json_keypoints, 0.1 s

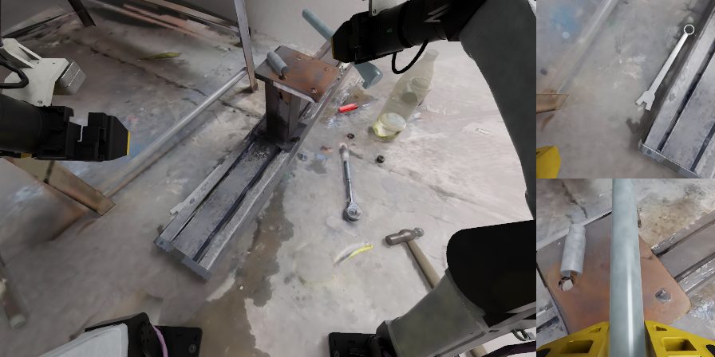R 493 -136 359, 69 46 -56, 51 -86 -8, 18. L 273 276 322, 48 1 -88, 1 -100 -1, 94. Camera 57 -12 577, 53 3 -84, 3 -100 -1
{"right": {"points": [410.9, -191.1, 426.9, 483.4, -119.6, 360.6, 502.8, -152.0, 357.7]}, "left": {"points": [215.9, 274.9, 427.0, 273.8, 219.1, 321.1, 272.8, 333.4, 322.1]}}

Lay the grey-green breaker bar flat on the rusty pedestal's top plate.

{"right": {"points": [445.8, -165.1, 421.7, 526.6, -102.0, 358.4, 536.8, -119.1, 357.6]}, "left": {"points": [215.8, 274.8, 427.1, 273.7, 219.0, 321.2, 272.8, 333.4, 322.2]}}
